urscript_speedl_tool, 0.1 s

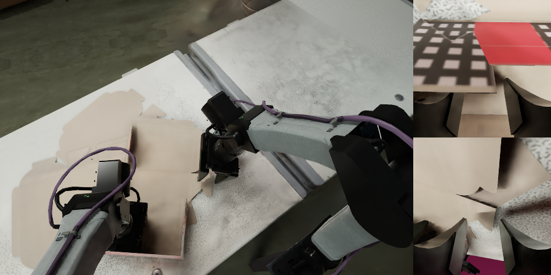R 5 657 226, -37 93 2, 93 37 -4, 43. L -160 667 94, -15 99 3, 6 -2 100, 52. Camera 685, 0 89 46, 100 0 0

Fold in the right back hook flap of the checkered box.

speedl(in_tool([0.003, 0.002, -0.008, 0.00, 0.00, 0.00]), a=5) # right
rq_move(128) # right
speedl(in_tool([0.000, 0.000, 0.000, 0.00, 0.00, 0.00]), a=5) # left
rq_move(103) # left
